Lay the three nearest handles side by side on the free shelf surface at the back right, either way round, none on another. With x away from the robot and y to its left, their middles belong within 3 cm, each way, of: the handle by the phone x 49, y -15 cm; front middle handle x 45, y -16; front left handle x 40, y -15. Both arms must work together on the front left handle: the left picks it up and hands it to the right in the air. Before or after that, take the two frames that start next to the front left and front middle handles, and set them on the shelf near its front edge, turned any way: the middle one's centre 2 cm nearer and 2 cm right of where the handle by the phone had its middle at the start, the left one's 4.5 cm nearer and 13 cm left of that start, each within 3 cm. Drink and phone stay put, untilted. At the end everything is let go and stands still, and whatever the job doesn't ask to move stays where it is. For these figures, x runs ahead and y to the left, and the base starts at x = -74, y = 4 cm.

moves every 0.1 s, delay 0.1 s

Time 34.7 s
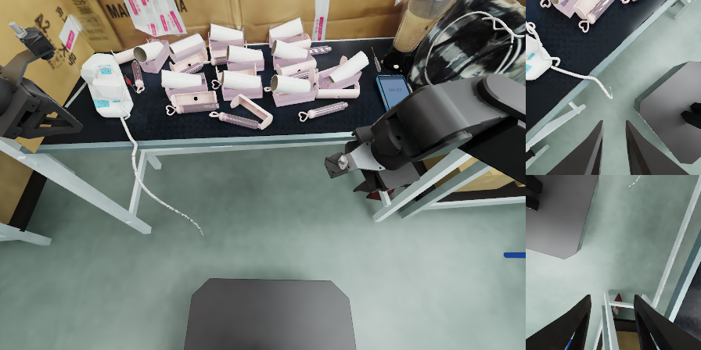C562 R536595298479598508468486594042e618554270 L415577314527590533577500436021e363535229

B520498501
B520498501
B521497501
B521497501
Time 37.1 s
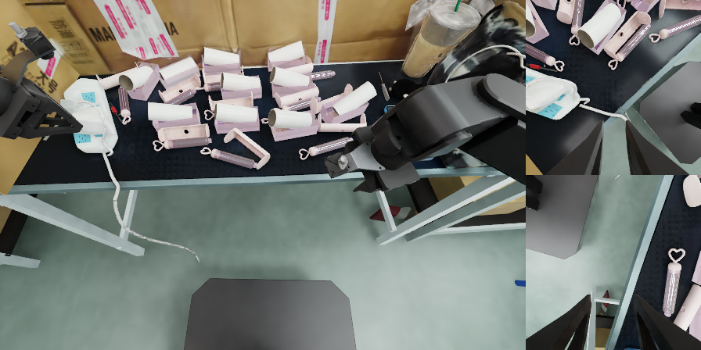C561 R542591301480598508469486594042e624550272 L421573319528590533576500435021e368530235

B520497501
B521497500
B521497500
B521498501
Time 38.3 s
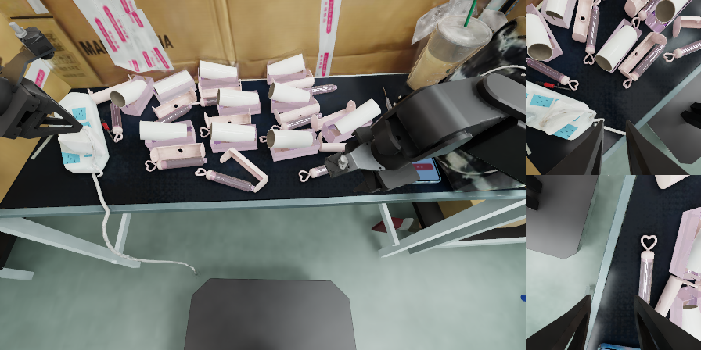C561 R540595301480598508469486594042e622553273 L419576318528590533576500435021e367534234

B521498501
B521498500
B521498501
B520497501
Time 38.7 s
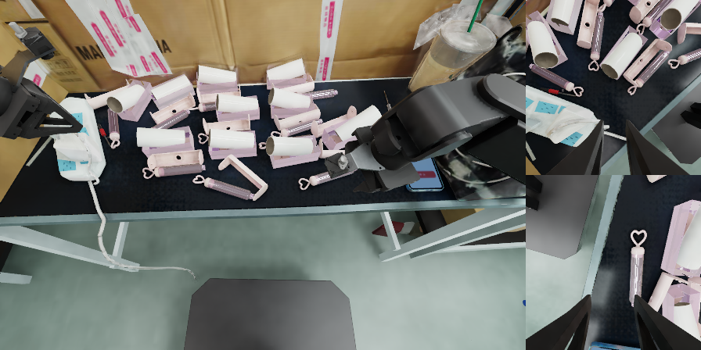C561 R540598303480598508469486594042e622556275 L419580321528590533576500435021e366537237

B520497501
B520497501
B520497501
B520497501
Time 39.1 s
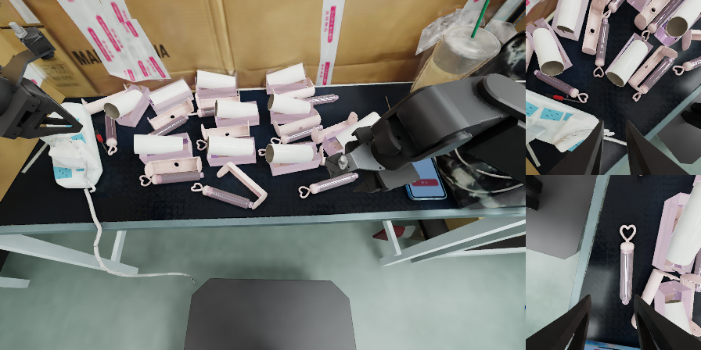C561 R540597301479598507468486594042e621555274 L418578317527590533577500436021e366536232

B521497500
B521497501
B521498501
B516498500
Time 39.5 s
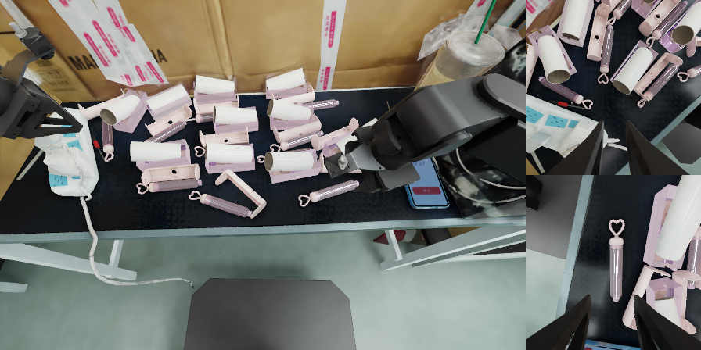C561 R543597301480598508469486594042e625555273 L421578318528590533576500435021e369536234

B510499500
B505499500
hold
hold
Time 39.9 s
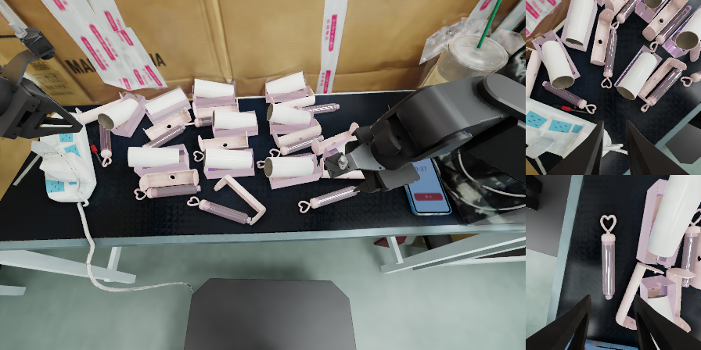C561 R542601300480598508469486594042e624560272 L420583317528590533576500435021e369540232

hold
R498508500
R496516499
R492529496498500501500e495504503
R490537496e493506504
R497536496497499498500
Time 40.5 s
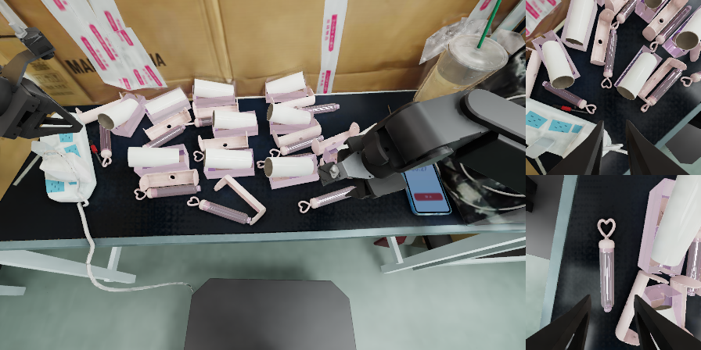C561 R540609299479597509468485594042e623562271 L420583317528590533576500435021e369540232

R496528500
R496525499
R498522500
R499517502e496502503
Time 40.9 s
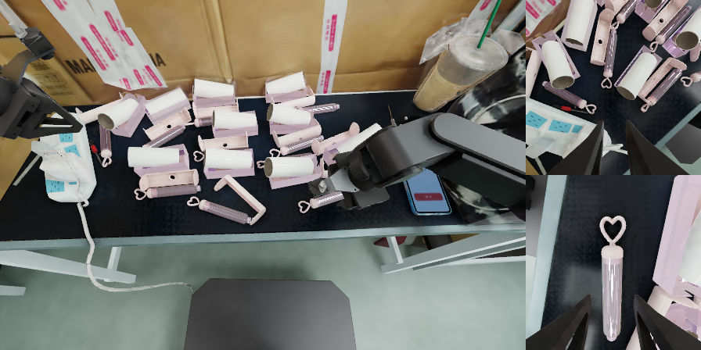C561 R539619300479597508468486594042e621565271 L420583317528590533576500435021e369540232

R499515502e496500504
R501509501
R500501504
R499500503
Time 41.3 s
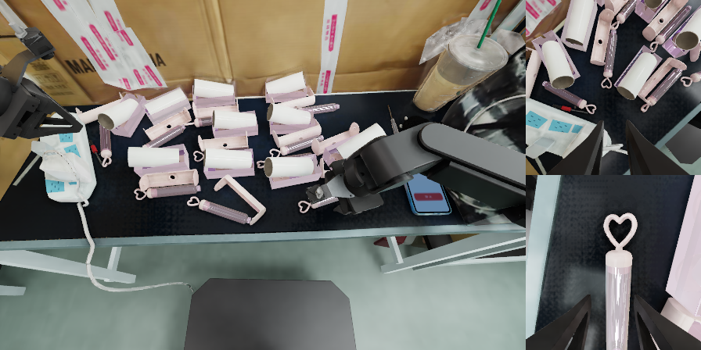C561 R539624299479598506468487594042e620566271 L420583317528590533576500435021e369540232

R499500503
R499500503
R499500503
R499500503
R500500503
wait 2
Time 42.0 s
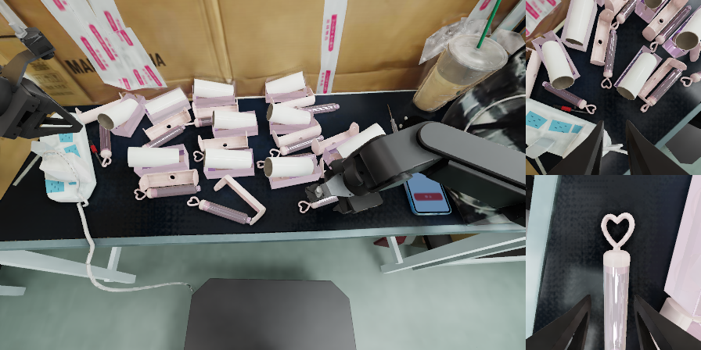C561 R539624299479598506468487594042e620566272 L420583317528590533576500435021e369540232

hold
R500500501500500500460
R500500501500500500460
R500500501501500500474
R500499499500499500481
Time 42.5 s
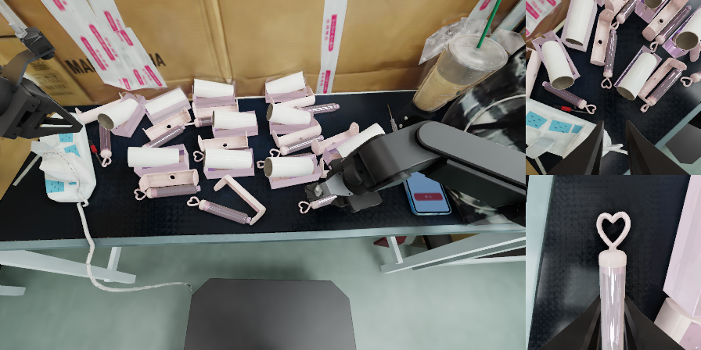C561 R539625300479598506468487594020e619566272 L420583317528590533576500435021e369540232

R500499498500499500481
R500499499500500500481
R500491497
R501484496
R500471497
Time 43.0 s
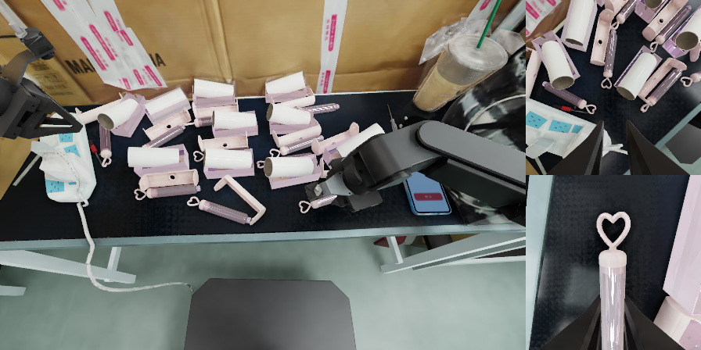C561 R539623300480598506469488594020e620565272 L420583317528590533576500435021e369540232

R503463498
R504456499
R503453499e510462513
R505459505503499500490e510459513
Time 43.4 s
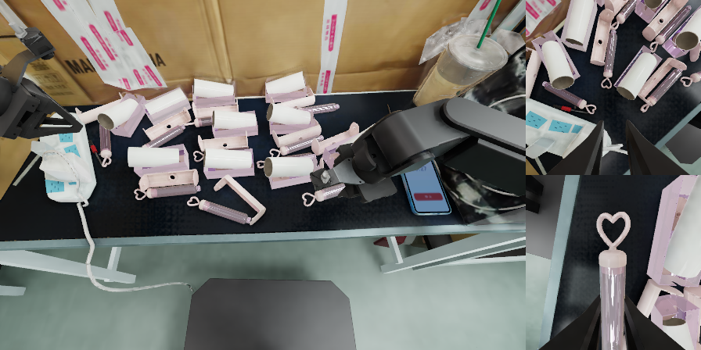C561 R539609299479598505469489595020e622559275 L420583317528590533576500435021e369540232

R510466511504499499490
R512480519503503500490
R515487526503504500490
R521492540504506501490e507476501
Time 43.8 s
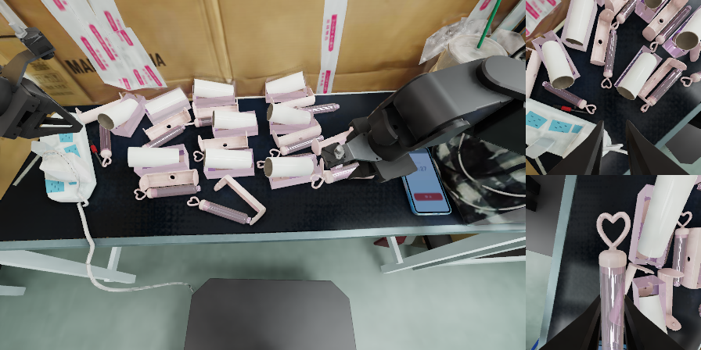C561 R541599303479597508469485594020e624548278 L420583317528590533576500435021e369540232

R525494553505508501490e506477501
R533499556505509498490
R529501556504510500490
R528498557505510501490
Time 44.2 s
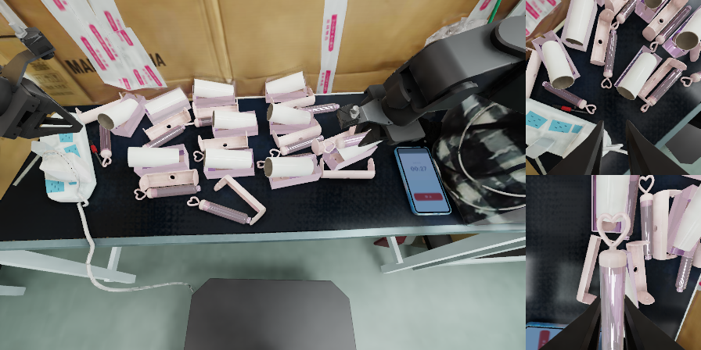C561 R550597321479596516476479595020e626542279 L420583317528590533576500435021e369540232

R526496559506509501490
R523495557505509501490
R523496557505509502490
R523497555505508502490
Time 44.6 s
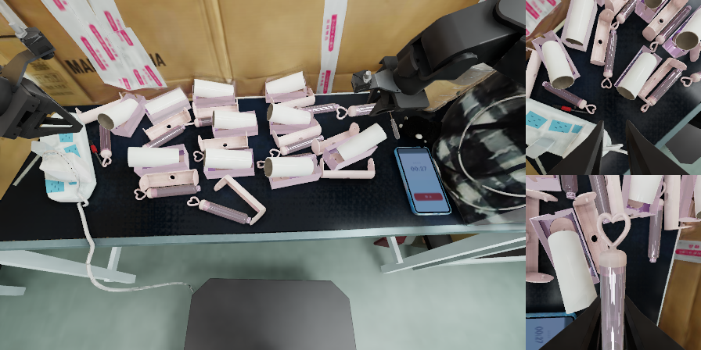C561 R560598343480595525486472595020e623541282 L420583317528590533576500435021e369540232

R524498553504508501490
R519507546503507501490
R514515540502506502490e482508514
R508525528501504501490e482512512
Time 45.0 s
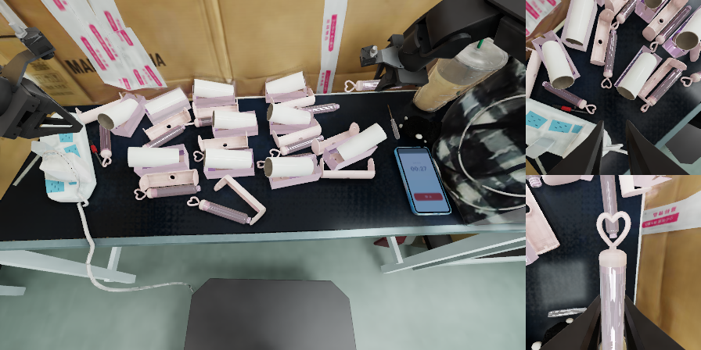C561 R568600362482593533493465594020e618541287 L420583317528590533576500435021e369540232

R503529522500504502490
R502531510
R503527505497502500490
R503515501
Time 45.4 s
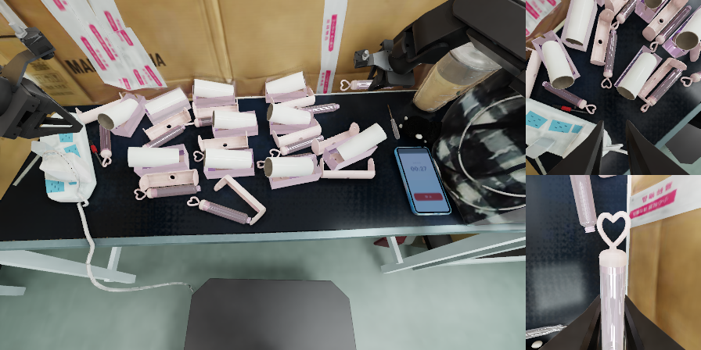C561 R569609371481592535496464593020e612544292 L420583317528590533576500435021e369540232

R502508499
R500503498
R500503498
R500503498
R500503498
R500503498
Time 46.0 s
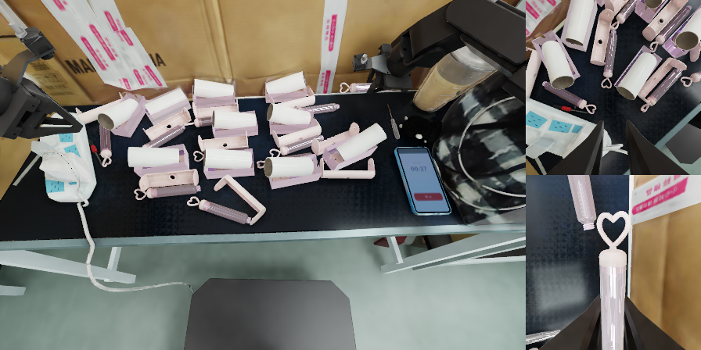C561 R569611372481592534497465593020e611544292 L420583317528590533576500435021e369540232

R500502498
hold
hold
hold
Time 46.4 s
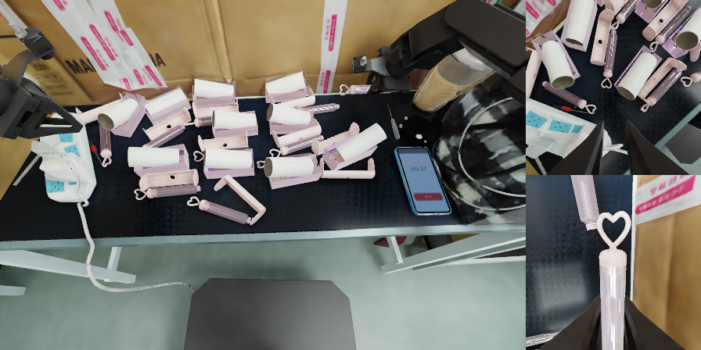C561 R569612371481592534497465594020e610545293 L420583317528590533576500435021e369540232

hold
R500506503
R499513506
R499519506
R498520506
R500518505
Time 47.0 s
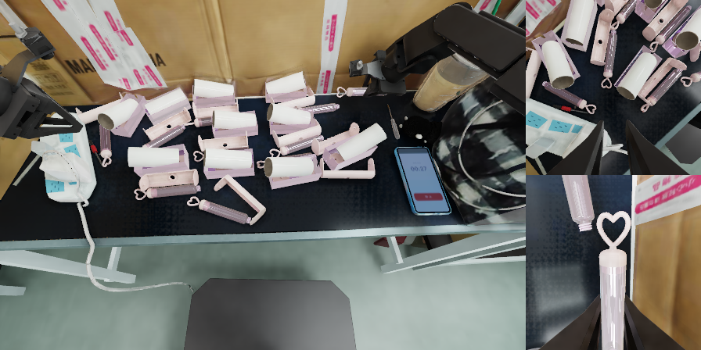C561 R569616373480592534496464593020e608546294 L420583317528590533576500435021e369540232

R503515504
R503513504
R502513505
R501508503
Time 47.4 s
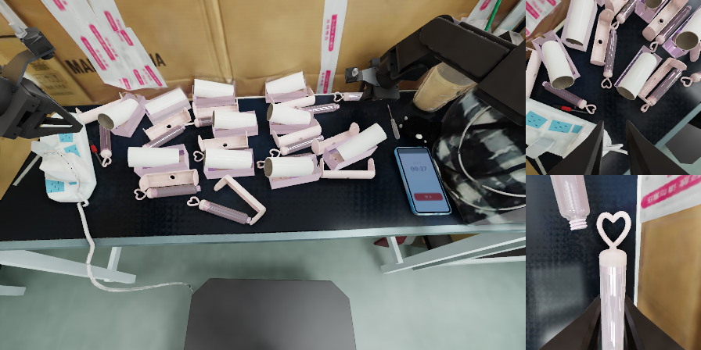C561 R569622375480592534497465594020e604547296 L420583317528590533576500435021e369540232

R500503500
hold
hold
R501499500500500500516
R501499500500500500516
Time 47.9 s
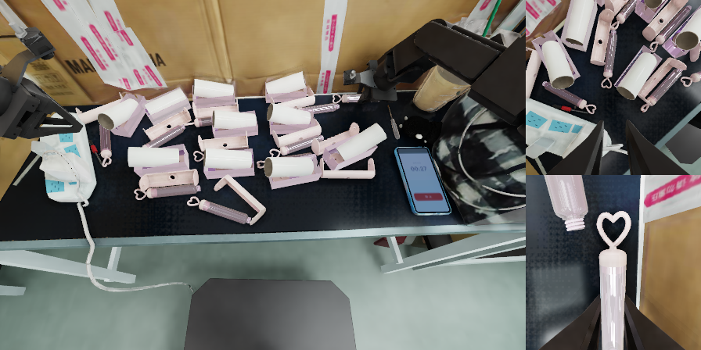C561 R569624376481592534497465594020e602547297 L420583317528590533576500435021e369540232

R501499500500500500514
hold
hold
hold
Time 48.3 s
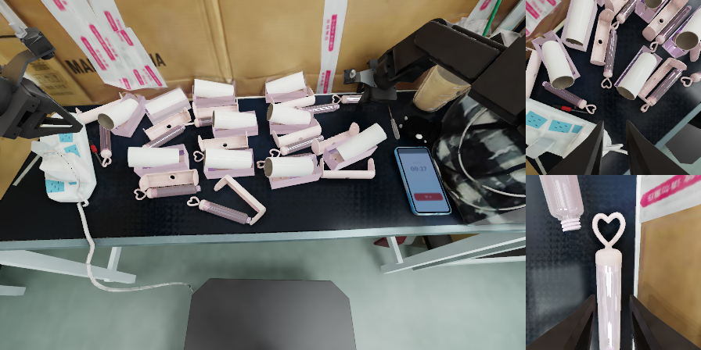C561 R569623376481592535497464593033e602547297 L420583317528590533576500435021e369540232

hold
R500495498
R500490497
R501484496
R502480498
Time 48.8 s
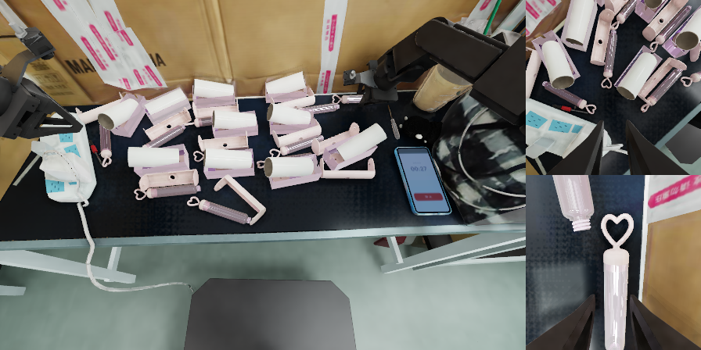C561 R569623374482593532496467594034e603547297 L420583317528590533576500435021e369540232

R501471496
R499464493
R498454492504499502500
R498450490503499501500
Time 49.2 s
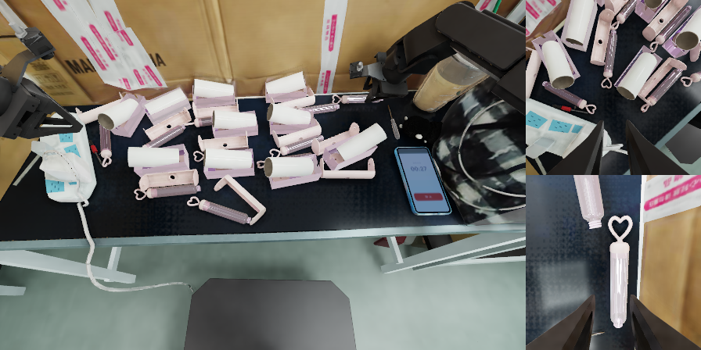C561 R570614370483593531497468595034e609545293 L420583317528590533576500435021e369540232

R493455487503500501500
R487461487503501502500
R477473482501501502500
R472484479500502501500
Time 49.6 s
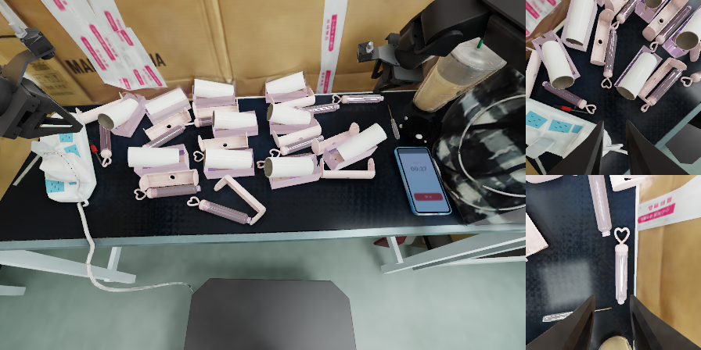C561 R567600363483594531499468595034e616544288 L420583317528590533576500435021e369540232

R462495470498502501500
R456498465497502501500
R451497462497502501500e492517500
R447498461496501501500
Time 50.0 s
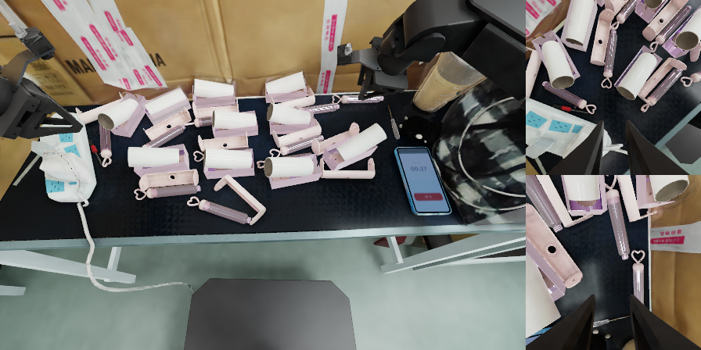C561 R554598352486595528507473596034e616548287 L420583317528590533576500435021e369540232

R443498459496500502500
R445497460496501502500
R448497459496501502500e482502513
R448498459496502502500e479498516
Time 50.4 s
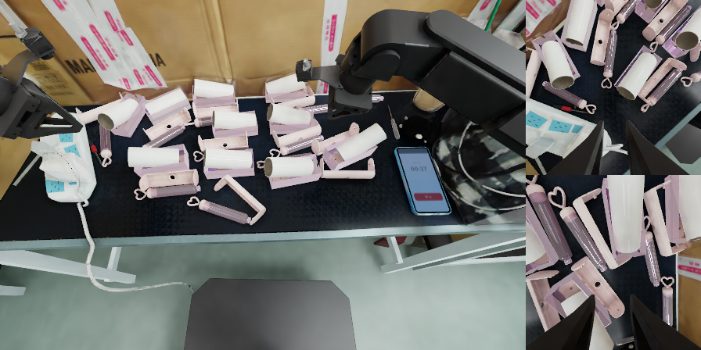C561 R535599338486597522514480597034e609555289 L420583317528590533576500435021e368540232

R452496460497501500505
R448491462497501502505
R447494461496501502500e465497521
R449500458495501501500e463488524
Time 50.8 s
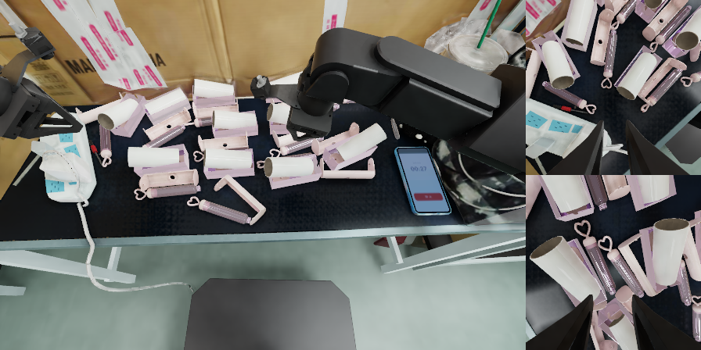C561 R516599323487598516522487597038e599557295 L420583317528590533576500435021e368540232

R454496461497501500500
R452491463497502501500
R452495461496502501500e450485521
R453496462497501500500
